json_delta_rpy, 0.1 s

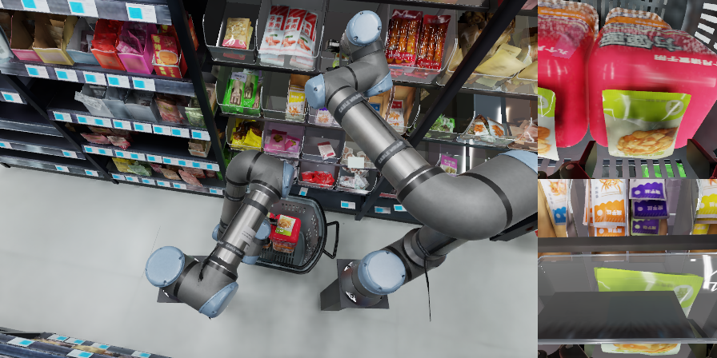R 673 -233 1093, 66 -10 -75, 15 99 0, 87. L 357 58 337, 48 3 -88, 4 100 6, 87. Camera -171 -4 1775, 47 2 -88, 3 -100 -1

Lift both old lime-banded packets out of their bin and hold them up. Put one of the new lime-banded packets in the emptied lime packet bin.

{"right": {"position": {"x": 0.3, "y": -0.1, "z": -1.2}}, "left": {"position": {"x": 0.1, "y": 0.0, "z": -0.9}}}
